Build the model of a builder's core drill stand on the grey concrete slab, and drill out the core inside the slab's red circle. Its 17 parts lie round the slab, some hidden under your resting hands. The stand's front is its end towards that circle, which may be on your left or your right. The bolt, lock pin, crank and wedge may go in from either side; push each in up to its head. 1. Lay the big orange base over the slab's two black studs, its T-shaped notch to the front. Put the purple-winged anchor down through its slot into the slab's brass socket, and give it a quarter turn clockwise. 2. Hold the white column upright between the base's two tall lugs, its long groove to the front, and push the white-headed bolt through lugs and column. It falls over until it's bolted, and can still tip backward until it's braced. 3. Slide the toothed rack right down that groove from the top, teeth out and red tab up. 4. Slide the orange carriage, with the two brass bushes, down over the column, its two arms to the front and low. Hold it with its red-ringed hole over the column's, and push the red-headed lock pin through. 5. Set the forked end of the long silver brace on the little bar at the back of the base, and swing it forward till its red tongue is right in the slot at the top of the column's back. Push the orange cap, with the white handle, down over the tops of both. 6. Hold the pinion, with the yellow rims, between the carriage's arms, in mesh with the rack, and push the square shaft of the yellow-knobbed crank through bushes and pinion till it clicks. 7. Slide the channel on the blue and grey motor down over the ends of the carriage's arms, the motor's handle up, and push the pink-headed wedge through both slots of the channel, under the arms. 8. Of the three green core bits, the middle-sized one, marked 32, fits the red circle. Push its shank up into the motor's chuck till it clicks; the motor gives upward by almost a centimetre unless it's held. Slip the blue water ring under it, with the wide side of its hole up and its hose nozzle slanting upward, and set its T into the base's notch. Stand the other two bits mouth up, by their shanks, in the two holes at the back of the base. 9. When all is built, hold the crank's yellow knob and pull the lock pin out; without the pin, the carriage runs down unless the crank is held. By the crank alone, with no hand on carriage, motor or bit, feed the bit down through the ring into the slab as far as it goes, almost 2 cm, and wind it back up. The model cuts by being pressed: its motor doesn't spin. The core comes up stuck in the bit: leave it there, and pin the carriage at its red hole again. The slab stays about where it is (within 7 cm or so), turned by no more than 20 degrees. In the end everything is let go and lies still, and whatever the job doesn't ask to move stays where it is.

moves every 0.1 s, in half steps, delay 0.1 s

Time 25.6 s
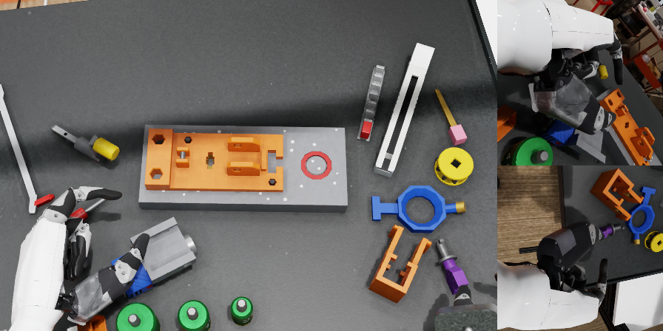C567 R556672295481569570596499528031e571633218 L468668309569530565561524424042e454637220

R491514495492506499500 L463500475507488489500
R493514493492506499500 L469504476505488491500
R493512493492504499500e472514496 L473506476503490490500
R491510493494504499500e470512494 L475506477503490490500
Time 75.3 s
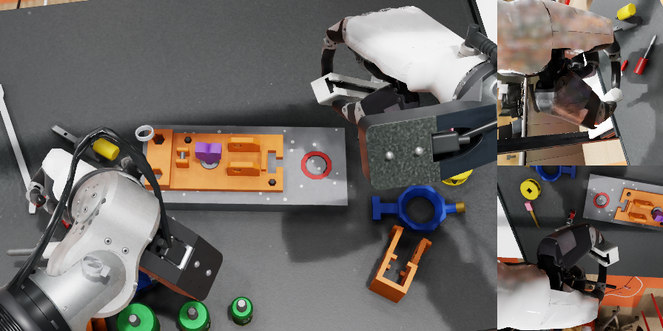C567 R516643328451587508474477594022e572618267 L452670303444578472488459410015e449615257

R450454500481520538490 L540488519504542470491
R448454499483520538490 L542488519506542470491
R444460497483518540490 L544488520508542471491
R444464495483516540490 L544486520508542471491
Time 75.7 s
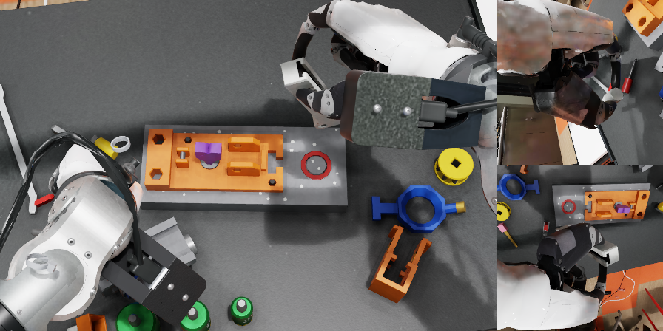C567 R507636328433574505491486599022e567621268 L457670306449585487461464416015e445612254

R446474493483516538490 L544486520510540471491
R453486492483516536490 L544486520510540471491
R465502493486514532490 L542486519512540471491
R474514495487512527490 L542486517511540473491
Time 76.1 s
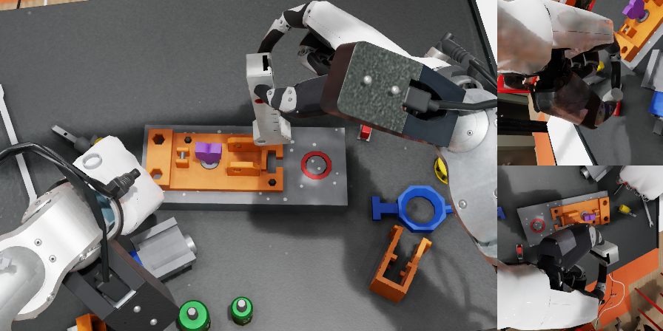C567 R499633328419558505504497600022e562625267 L464670309459591502437473427015e442610252

R484508498494506515490 L542484517513540473491
R490502499499502506490 L542484517515540474491
R492498497 L542484519517540476491
R491498495 L542484519517540478491
